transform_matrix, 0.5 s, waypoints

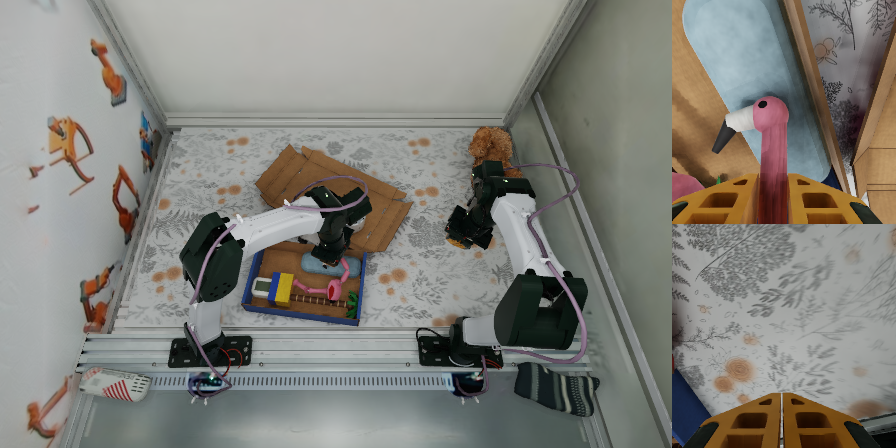R 239 -296 142, 9 15 -98, -49 -85 -18, 0. L 222 -1 84, 1 -8 -100, 88 -46 5, 13. Camera -179 -1 946, 50 0 -87, 0 -100 0
right matrix: 0.865 -0.493 0.089 0.239 -0.501 -0.852 0.152 -0.296 0.001 -0.176 -0.984 0.142; gripper: 0.000
left matrix: 0.466 0.885 0.012 0.222 0.882 -0.464 -0.079 -0.001 -0.065 0.047 -0.997 0.084; gripper: 0.013

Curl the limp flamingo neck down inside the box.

left matrix: 0.490 0.872 -0.011 0.219 0.872 -0.490 -0.017 -0.006 -0.020 -0.001 -1.000 0.067; gripper: 0.011
